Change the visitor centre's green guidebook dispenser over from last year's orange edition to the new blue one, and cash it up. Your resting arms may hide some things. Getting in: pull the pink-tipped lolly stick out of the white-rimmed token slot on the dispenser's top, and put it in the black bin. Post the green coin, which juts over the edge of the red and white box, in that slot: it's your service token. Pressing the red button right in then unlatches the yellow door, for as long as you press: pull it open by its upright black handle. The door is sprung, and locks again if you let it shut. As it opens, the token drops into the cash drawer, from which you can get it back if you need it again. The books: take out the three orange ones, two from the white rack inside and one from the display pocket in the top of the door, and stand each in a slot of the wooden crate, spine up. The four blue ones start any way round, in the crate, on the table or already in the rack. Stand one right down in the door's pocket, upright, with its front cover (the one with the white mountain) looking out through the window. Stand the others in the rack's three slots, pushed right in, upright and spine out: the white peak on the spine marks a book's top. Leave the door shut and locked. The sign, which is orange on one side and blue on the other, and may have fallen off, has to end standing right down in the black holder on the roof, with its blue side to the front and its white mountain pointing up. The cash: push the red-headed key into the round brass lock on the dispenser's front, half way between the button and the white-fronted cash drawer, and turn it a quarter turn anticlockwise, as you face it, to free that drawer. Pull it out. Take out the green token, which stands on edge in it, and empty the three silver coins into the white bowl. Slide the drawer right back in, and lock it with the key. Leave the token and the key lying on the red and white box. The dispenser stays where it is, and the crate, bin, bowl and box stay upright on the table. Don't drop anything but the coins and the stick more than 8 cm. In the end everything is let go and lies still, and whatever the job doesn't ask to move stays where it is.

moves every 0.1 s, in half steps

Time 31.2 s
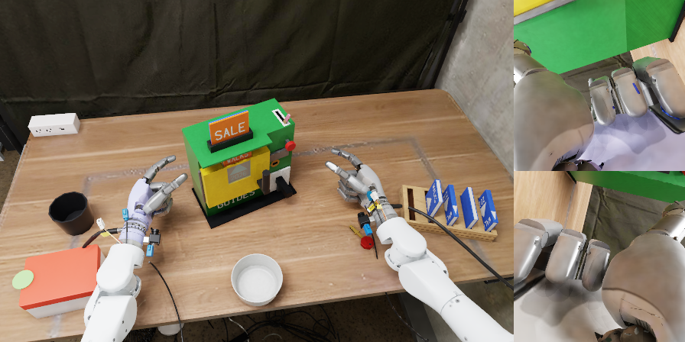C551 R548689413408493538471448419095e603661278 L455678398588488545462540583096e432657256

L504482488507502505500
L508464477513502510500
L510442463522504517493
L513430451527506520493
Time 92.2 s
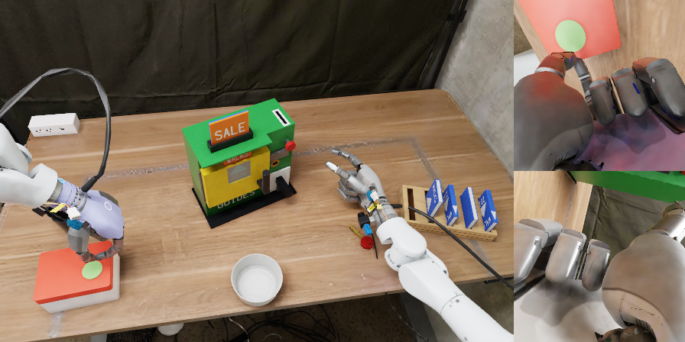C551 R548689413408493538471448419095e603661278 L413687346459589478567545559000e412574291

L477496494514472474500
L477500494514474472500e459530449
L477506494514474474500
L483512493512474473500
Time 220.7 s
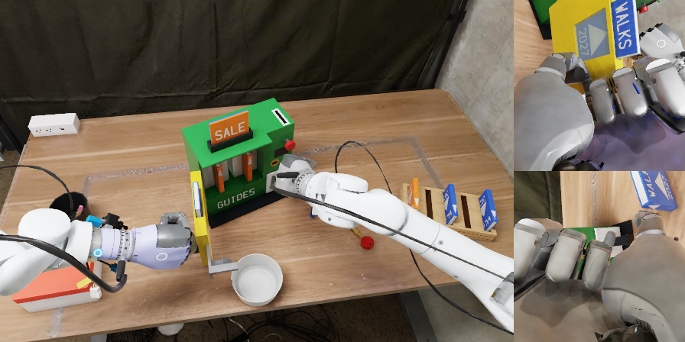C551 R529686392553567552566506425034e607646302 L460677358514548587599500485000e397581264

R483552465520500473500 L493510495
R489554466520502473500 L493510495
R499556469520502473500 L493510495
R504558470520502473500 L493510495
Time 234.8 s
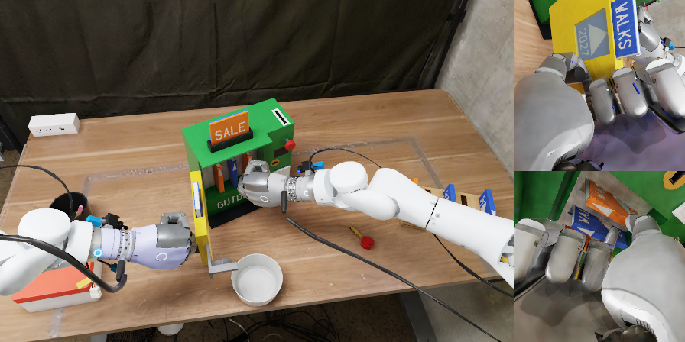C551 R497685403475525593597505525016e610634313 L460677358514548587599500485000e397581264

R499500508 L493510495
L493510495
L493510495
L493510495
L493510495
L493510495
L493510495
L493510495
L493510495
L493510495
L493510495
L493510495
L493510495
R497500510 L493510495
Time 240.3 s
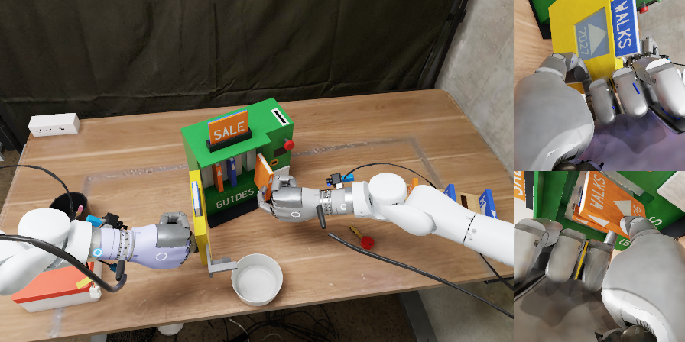C551 R508685391458521588590517539007e622632304 L459677358513548587599500485000e397581264

R510498489500506510496 L493510493
R512498490500506510496 L493510493
R510498487499506508496 L495510493
R505498493 L495510493
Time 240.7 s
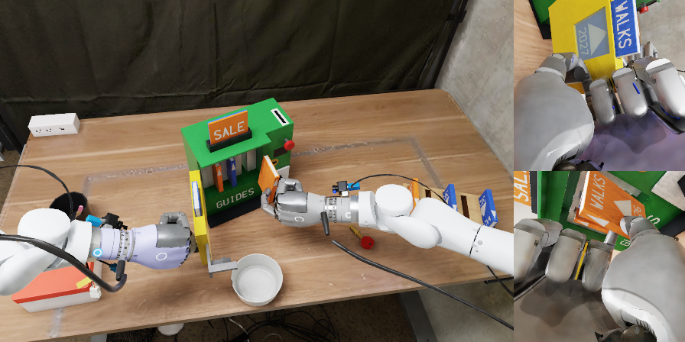C551 R510685389460520590591522535007e624633301 L459677358513548587599500485000e397581264

R499496496 L493510493
R498494500 L493510493
R498494500 L495510493
R498494500 L495510493
R498494500 L493510493
R498494500 L493510493
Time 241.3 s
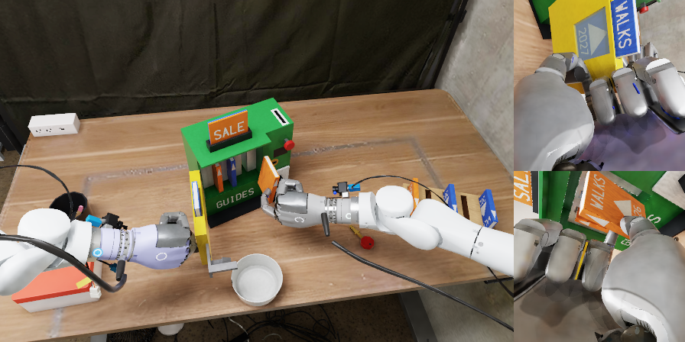C551 R510685389460519590591523535007e624633301 L459677358513548587599500485000e397581264

L495510493
L495510493
L493510493
L493510493
L495510493
L495510493
R516500498498512514496 L493510493
R533502495498524526496 L493510493
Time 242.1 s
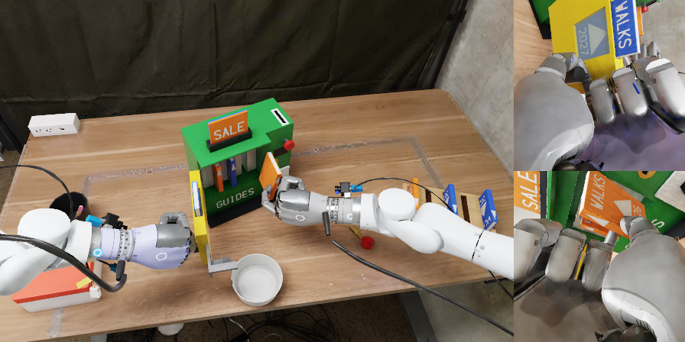C551 R512683389465516592591529530007e625634298 L459677358513548587599500485000e397581264

R544512488496528528496 L495510493
R542514488494528525496 L495510493
R541504498496528526496 L493510493
R538500500496528528496 L493510493
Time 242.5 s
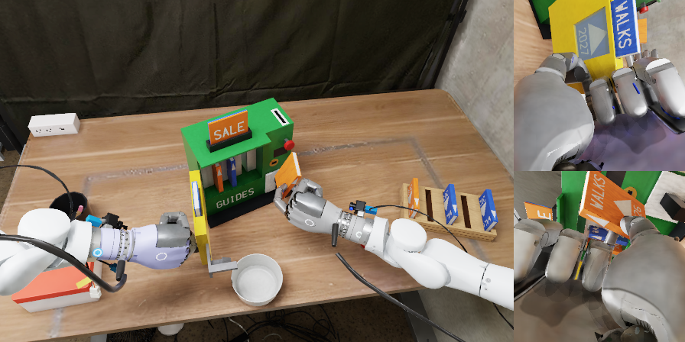C551 R520683389481513597588547511007e627639290 L459677358513548587599500485000e397581264

R540500502496530528496 L495510493
R540500504496530528496 L495510493
R542498504496530526496 L493510493
R542496506498530526496 L493510493
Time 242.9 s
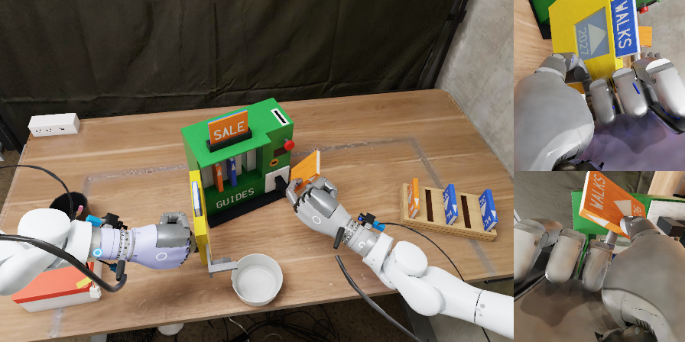C551 R528681391498513599579561494007e625645284 L459677358513548587599500485000e397581264

R544494507498530528496 L495510493
R544494507496532528496 L495510493
R548494505496532526496 L493510493
R546492505498530526496 L493510493
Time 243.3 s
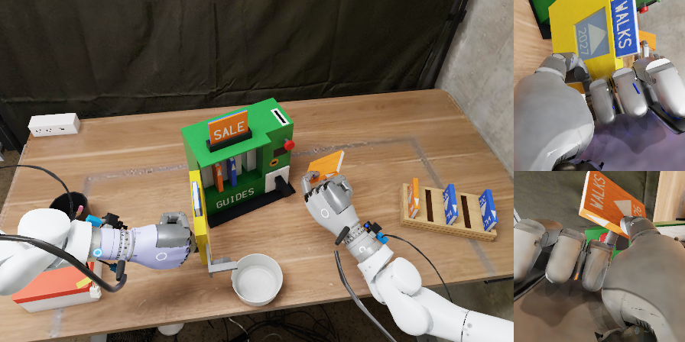C551 R539679393520517597560576474007e620651279 L459677358513548587599500485000e397581264

R548492505498530526496 L495510493
R550492505498530526496 L495510493
R550490503498530526496 L493510493
R552492504498530526496 L493510493
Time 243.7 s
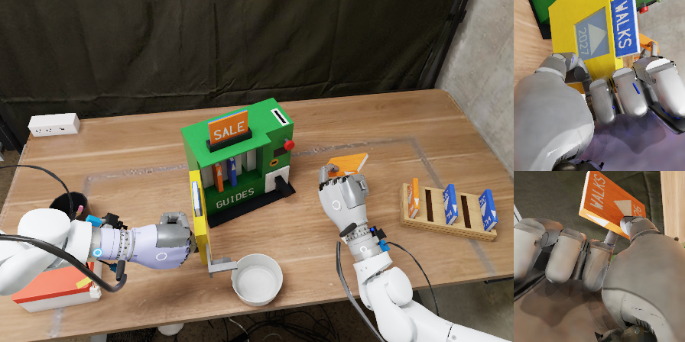C551 R549676395537524590537585463007e614657275 L459677358513548587599500485000e397581264

R552490502498530528496 L495510493
R556490502498532528496 L495510493
R556490502498530526496 L493510493
R556492502498530526496 L493510493
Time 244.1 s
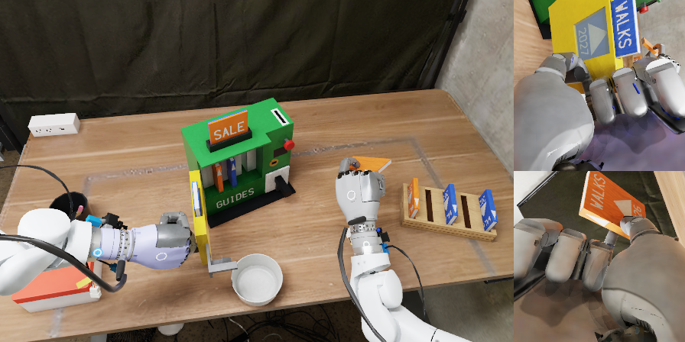C551 R561674395550534580511589455007e607661272 L459677358513548587599500485000e397581264

R558492503498530526496e451526475 L495510493
R559492501498530528496e446526472 L495510493
R567496500498532528496 L493510493
R567494500498532528496 L493510493
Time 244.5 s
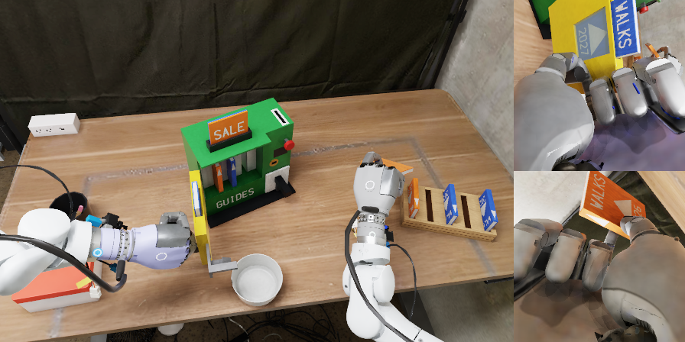C551 R573673395558546567484587454007e597665268 L459677358513548587599500485000e397581264

R563494499500530528496 L495510493
R563492501500530528496e441514489 L495510493
R564492502500530528496e435514488 L493510493
R571496498500532528496 L493510493
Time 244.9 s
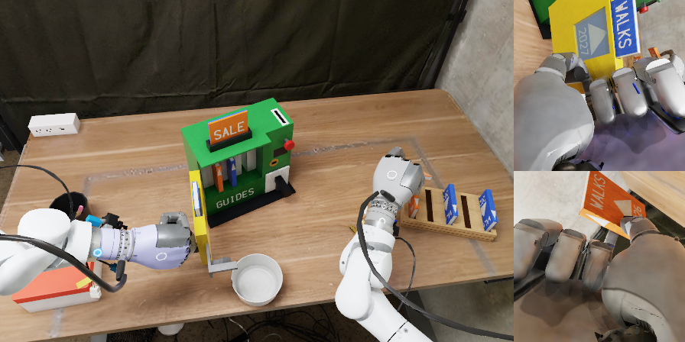C551 R586673395560559554457581460007e587667268 L459677358513548587599500485000e397581264

R573496497500532528496 L495510493
R569494498502530529496 L495510493
R573494501502528529496e446500510 L493510493
R575496501502528529496e442498511 L493510493
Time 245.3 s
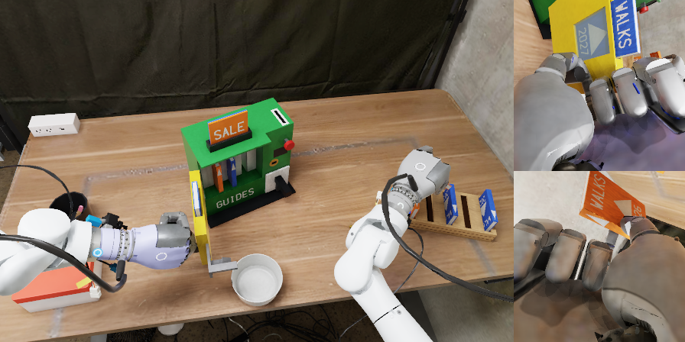C551 R600672395557571542435570471007e579667270 L459677358513548587599500485000e397581264

R549500497501518518496 L495510493
R551500498501518518496 L495510493
R559504497500522524496 L493510493
R547496499503518519496e461492516 L493510493
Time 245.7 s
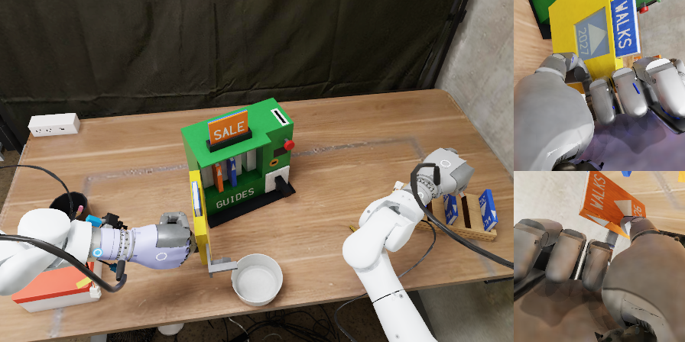C551 R610673394551579535422559481007e573667274 L459677358513548587599500485000e397581264

R540496500504516517496e459492516 L495510493
R541506498501516518496 L495510493
R547502497502516516496 L493510493
R529500498500510510496 L493510493
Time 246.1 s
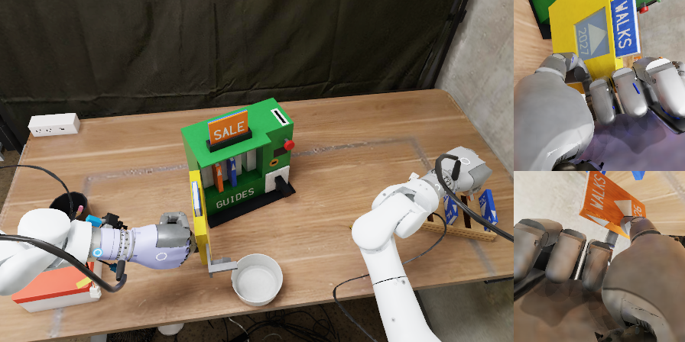C551 R618674393545584531414550490007e569665277 L459677358513548587599500485000e397581264

R522502499500510510496 L495510493
R520504499502510510496 L495510493
R518502499502508510496 L493510493
R514502498501506508496e484494510 L493510493
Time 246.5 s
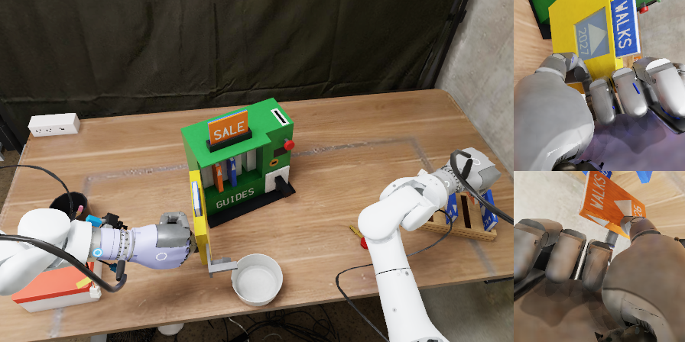C551 R622675393541587529410544495007e568664280 L459677358513548587599500485000e397581264

R512500500501506506496e484494510 L495510493
R514500500501506506496 L495510493
R514500498501506506496 L493510493
R510502498501506506496 L493510493
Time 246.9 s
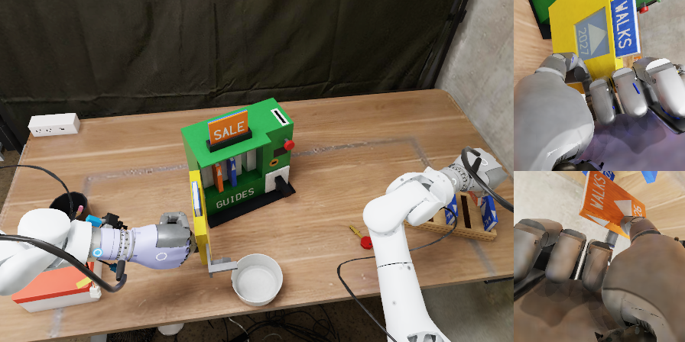C551 R625675392538588528408540499007e566663282 L459677358513548587599500485000e397581264

R504502501 L495510493
L495510493
L493510493
L493510493
L495510493
L495510493
L493510493
L493510493
L495510493
L495510493
L493510493
L493510493
L495510493
R521508495500510512496 L495510493
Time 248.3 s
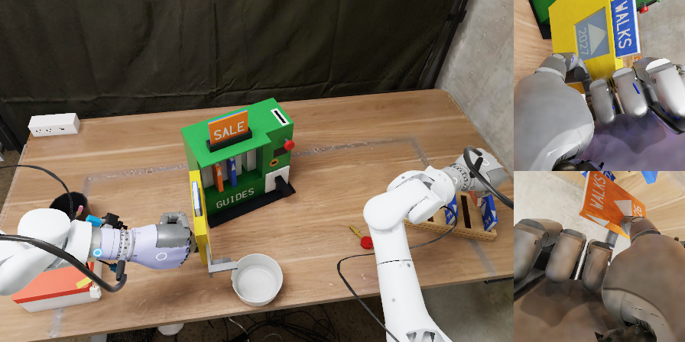C551 R626676392536589527407537501007e566663284 L459677358513548587599500485000e397581264

R540516488502522525496 L493510493
R551520485505528531496 L493510493
R546524487505528533496 L495510493
R538530489503524531496 L495510493
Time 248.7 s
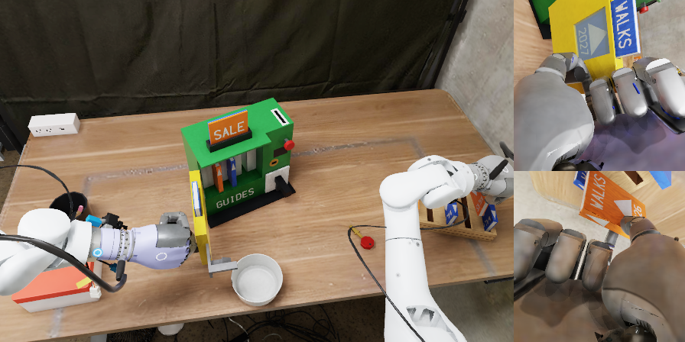C551 R634681390522595524403517518007e565659291 L459677358513548587599500485000e397581264

R529528494502520525496 L493510493
R519524495501516518496 L493510493
R510522498502508512496 L495510493
R504520501501502506496 L495510493
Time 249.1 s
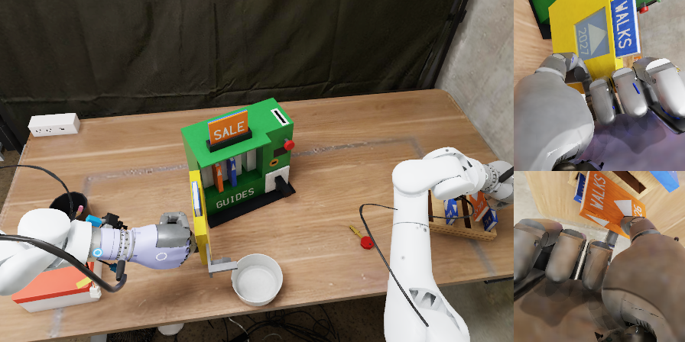C551 R637686389512596524404506527007e565656297 L459677358513548587599500485000e397581264

R504518499e488496502 L493510493
R507516497e484496502 L493510493
R500520498499502504496 L495510493
R504516499 L495510493
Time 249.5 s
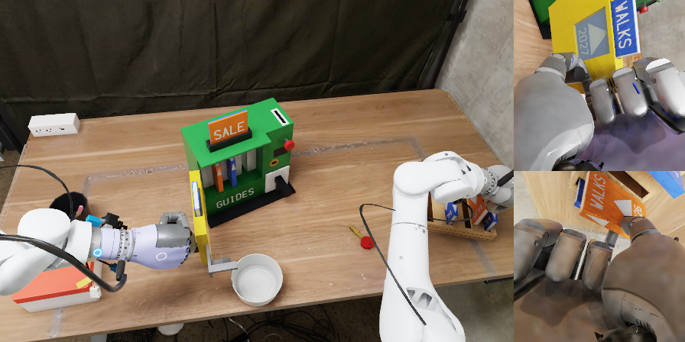C551 R638689389512596524404505527007e563656297 L459677358513548587599500485000e397581264

R502514500 L493510493
R502508498 L493510493
R502504498 L495510493
R502502498 L495510493
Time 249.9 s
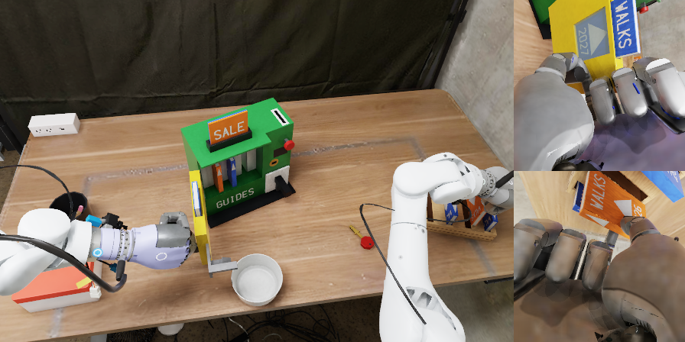C551 R638690389512596524404505528007e563656297 L459677358513548587599500485000e397581264

L493510493
L493510493
L495510493
L495510493
L493510493
L493510493
L495510493
L495510493
L493510493
L493510493
R496504501497504504496 L495510493
R491508505495508507496 L495510493
R491504509497506508496 L493510493
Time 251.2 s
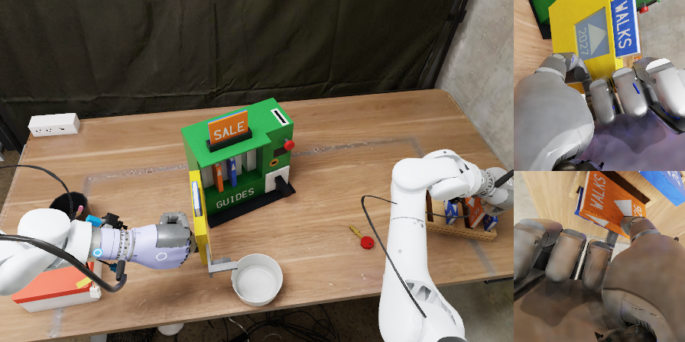C551 R637692389510597521405503531007e563654299 L459677358513548587599500485000e397581264

R493504507 L493510493
R498506502 L495510493
R498510500 L495510493
R500510500 L493510493
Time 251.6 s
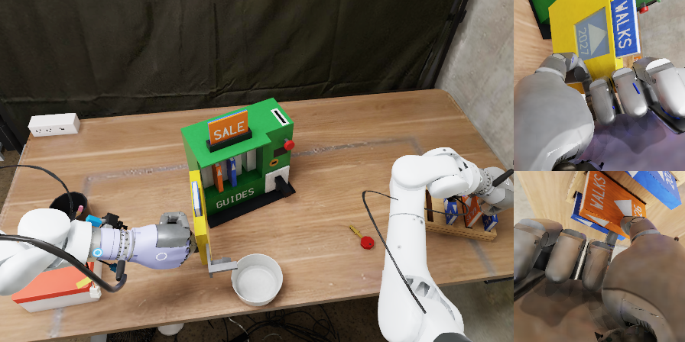C551 R637693389509597521405502531007e563653300 L459677358513548587599500485000e397581264

R500512500e488498498 L493510493
R500514500e486498498 L495510493
R498510500 L495510493
L493510493
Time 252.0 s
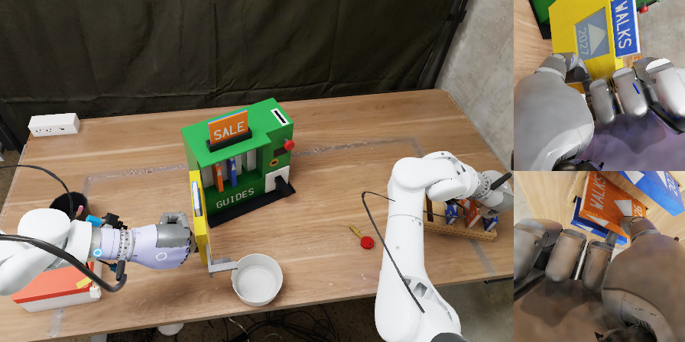C551 R637695389509597521405502531007e561653300 L459677358513548587599500485000e397581264

L493510493
L495510493
L495510493
L493510493
L493510493
L495510493
L495510493
L493510493
L493510493
L495510493
L495510493
L493510493
R500518500 L493510493
R500536500 L495510493
R501528496498500500516 L495510493
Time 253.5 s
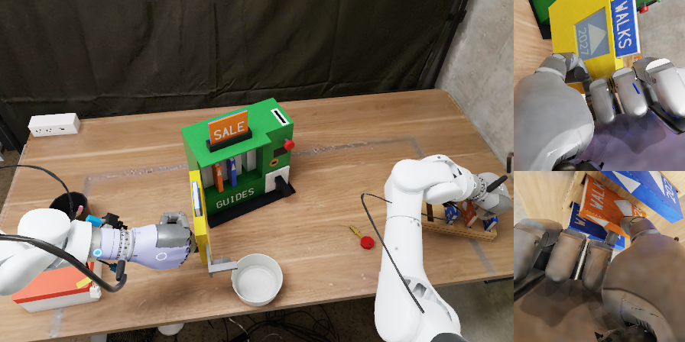C551 R636699390509597521405502531007e561653300 L459677358513548587599500485000e397581264

R503512494498500500516 L493510493
R503502496500500500511 L493510493
L495510493
L495510493
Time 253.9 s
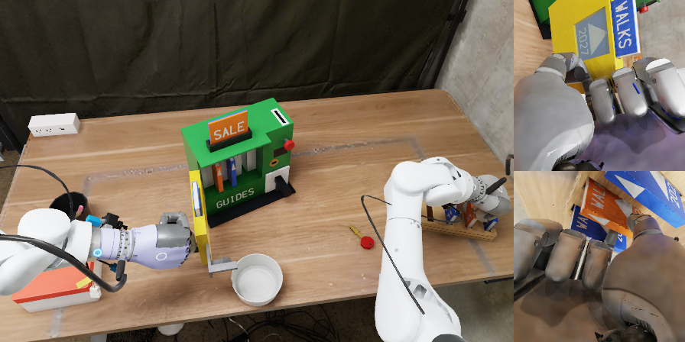C551 R637700389509597521405502531018e561653300 L459677358513548587599500485000e397581264

L493510493
L493510493
R500482500 L495510493
R500462500 L495510493
R484446502503498496500 L493510493
R461442502505496497500 L493510493
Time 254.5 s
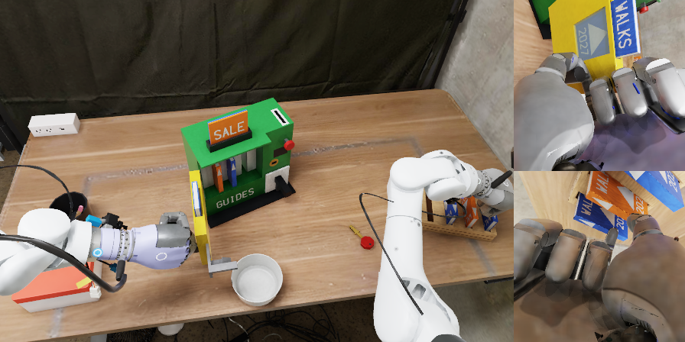C551 R635692389511597521405504530018e560653299 L459677358513548587599500485000e397581264

R447474502504496499505 L495510493
R454502499502496498505 L495510493
R462514494 L493510493
R468510495502498498500 L493510493
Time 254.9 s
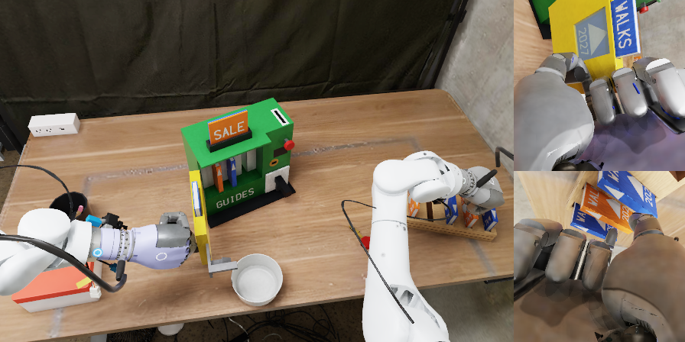C551 R627690389511597523404504528022e556654297 L459677358513548587599500485000e397581264

R478506497 L495510493
R490512499 L495510493
R498514502 L493510493
R502516502 L493510493
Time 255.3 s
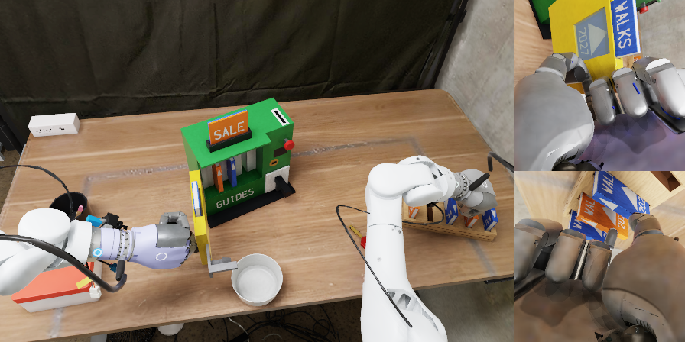C551 R625693389511596524404504528022e555654295 L459677358513548587599500485000e397581264

R504514501 L495510493
R504514501 L495510493
R502512500 L493510493
R502508500 L493510493
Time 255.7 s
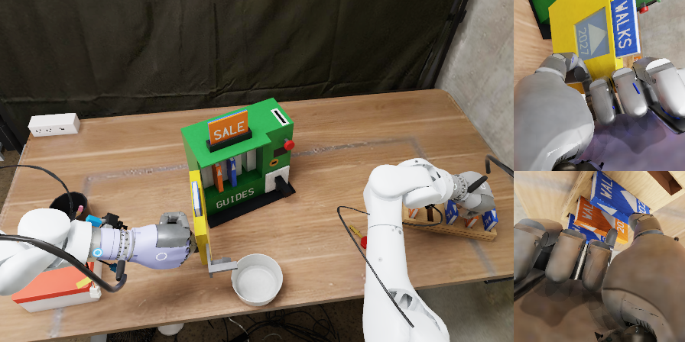C551 R625695390511596524404504527022e556654296 L459677358513548587599500485000e397581264

L495510493
L495510493
L493510493
L493510493
L495510493
L495510493
L493510493
L493510493
L495510493
L495510493
L495510493
L493510493
R502512502 L493510493
R503524507 L495510493
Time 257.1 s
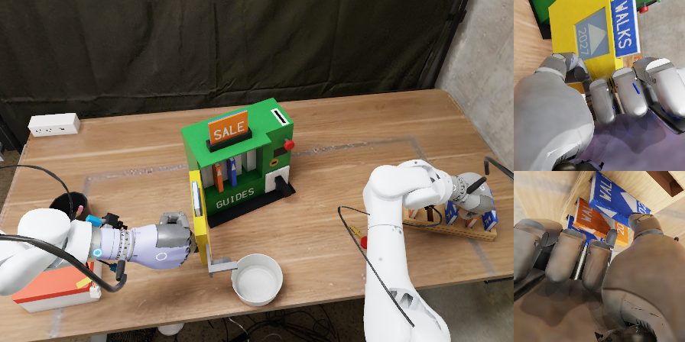C551 R625697390511596524404504528022e557654296 L459677358513548587599500485000e397581264

R503530507 L495510493
R503530507500498500500 L493510493
R504518503500498500476 L493510493
R504508499498500498476 L495510493
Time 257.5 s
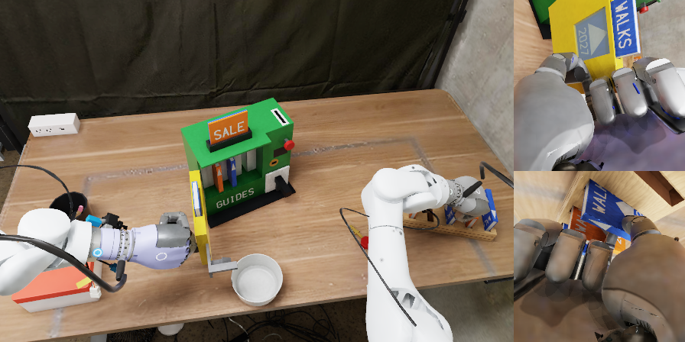C551 R626701391511596525404504527009e558654296 L459677358513548587599500485000e397581264

R502502498498500500495 L495510493
R500502498500500500495 L495510493
R500504498500500500495 L493510493
R501480496 L493510493
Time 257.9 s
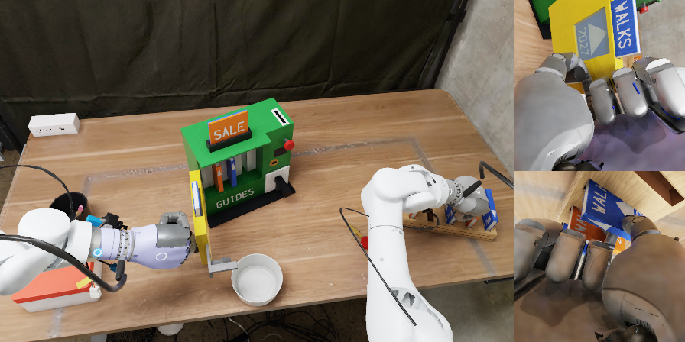C551 R626701391511596524404505527009e558654296 L459677358513548587599500485000e397581264

R501458496 L495510493
R499436504500498498495 L495510493
R499426508501494494495e488494502 L493510493
R493442521500482484495 L493510493
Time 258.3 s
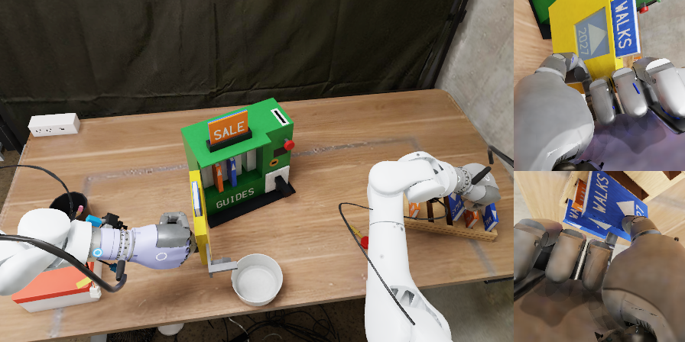C551 R626689392515596524403509523009e557654296 L459677358513548587599500485000e397581264

R483470530497474479495 L495510493
R478484527494472473495 L495510493
R476480527496472471495 L493510493
R482488515496482483495 L493510493
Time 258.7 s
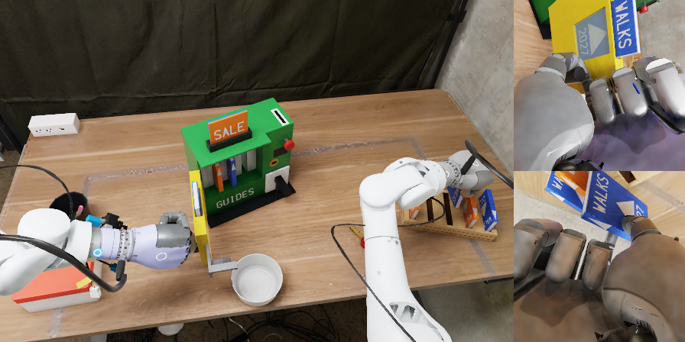C551 R622684398526593525403525506009e558657291 L459677358513548587599500485000e397581264

R491498503499494494495e514510490 L495510493
Re512506498 L495510493
L495510493
L493510493
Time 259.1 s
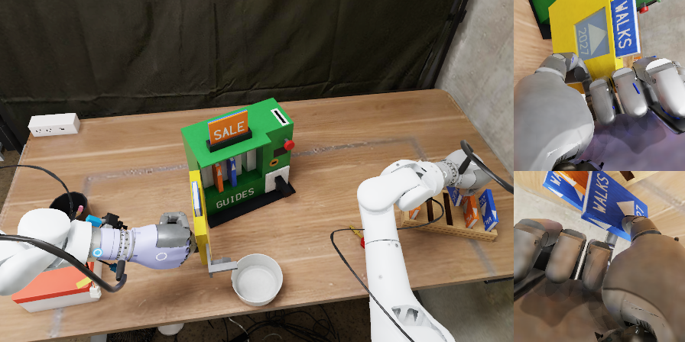C551 R622684398528593526404527505009e560658290 L459677358513548587599500485000e397581264

L493510493
L495510493
L495510493
L493510493
L493510493
L495510493
L495510493
L495510493
R487494508498488488495 L493510493
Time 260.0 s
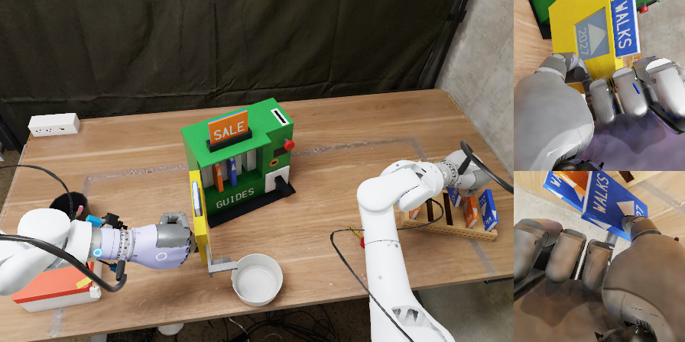C551 R621684398528592526404529503009e560659289 L459677358513548587599500485000e397581264

R473488518497476477495 L493510493
R459486520496472471495 L495510493
R453488517498472471495 L495510493
R445490514498470471495e531522458 L495510493
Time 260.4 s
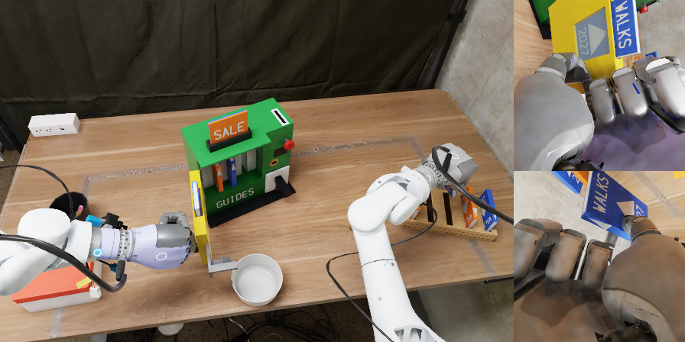C551 R615681402539587530411544488009e562662284 L459677358513548587599500485000e397581264

R446492510498470471495e534522459 L493510493
R440492509499470469495 L493510493
R436494509500470472495 L495510493
R436496507500470472495 L495510493
